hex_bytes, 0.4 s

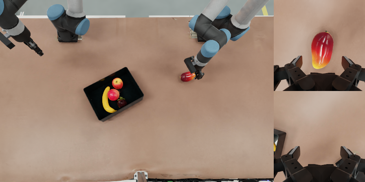R -519 743 469, -2 100 -2, -76 0 65, 85. L 369 982 451, 0 100 0, -39 0 92, 85. Camera 1087, 1 95 31, 100 -1 0

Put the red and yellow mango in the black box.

8008008008008008000058098039E4800800800000
